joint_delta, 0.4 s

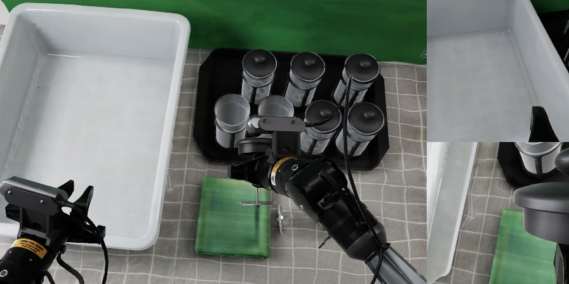R joints 40 93 -86 -5 54 36, 337 -29 224, 44 29 -85, 17 -96 -24, 3. L joints -13 40 -46 2 40 -2, 244 249 288, 84 -17 -51, -20 -98 0, 25. Camera 14 21 1014, 42 3 -91, 8 -100 0

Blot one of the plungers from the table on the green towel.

R545482645555205386497 L488543468412510572521
